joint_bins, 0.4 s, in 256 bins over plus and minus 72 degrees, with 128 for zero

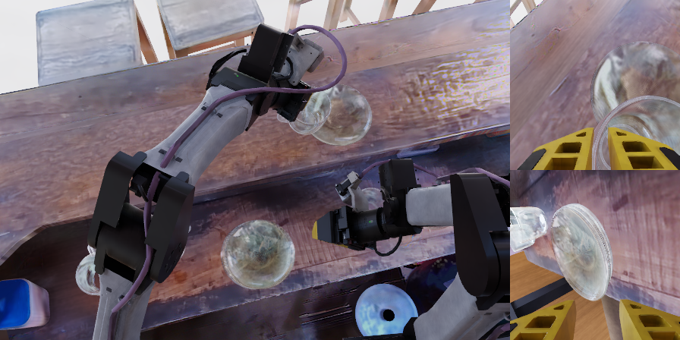R joints -3 108 33 -14 -47 2, 230 -130 101, 5 74 -67, -6 -67 -74, 29. L joints -31 131 106 -25 15 7, 482 -102 223, 39 -54 -74, -71 -69 13, 9. Camera 50 17 940, 36 -3 -93, -8 -100 0

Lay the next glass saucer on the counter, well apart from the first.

136 138 128 144 128 136 82 128 128 128 128 128 128 0
